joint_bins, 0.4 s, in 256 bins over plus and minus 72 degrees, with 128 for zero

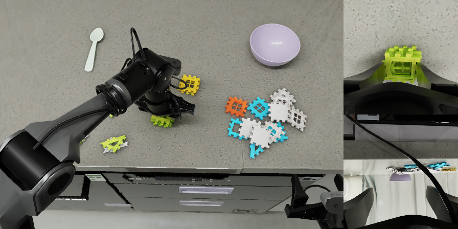R joints 1 -1 1 1 27 0, 169 -296 66, 92 10 -38, -9 100 3, 85. L joints -38 117 -96 2 68 -24, 347 44 40, 12 -10 -99, 25 96 -7, 47. Camera 4 -5 715, 45 4 -89, 2 -100 -3

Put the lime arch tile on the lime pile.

128 128 128 128 128 128 255 128 128 128 128 128 128 4
